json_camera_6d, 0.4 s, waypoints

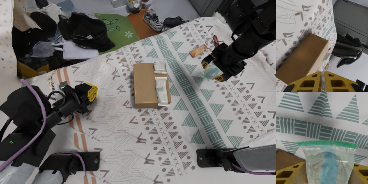R 281 -78 428, -1 31 95, 59 77 -24, 47. L -165 -13 420, 55 -54 64, -1 -77 -64, 3. Camera 551, 1 -29 -96
{"right": {"position": [0.281, -0.078, 0.428], "rotation": [0.805, -0.561, 0.193, 0.593, 0.767, -0.243], "gripper": 0.047}, "left": {"position": [-0.165, -0.013, 0.420], "rotation": [-0.838, -0.341, 0.427, -0.014, -0.767, -0.641], "gripper": 0.003}}

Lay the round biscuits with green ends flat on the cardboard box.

{"right": {"position": [0.156, -0.048, 0.418], "rotation": [0.351, -0.897, 0.269, 0.936, 0.343, -0.079], "gripper": 0.044}, "left": {"position": [-0.165, -0.013, 0.420], "rotation": [-0.833, -0.344, 0.433, -0.014, -0.770, -0.638], "gripper": 0.004}}
